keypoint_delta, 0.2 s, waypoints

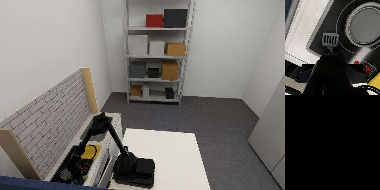R -342 787 435, 0 100 0, -43 0 90, 17. Camera 806, 0 50 87, 100 0 0

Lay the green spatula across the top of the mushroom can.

R498473501496500514510500484
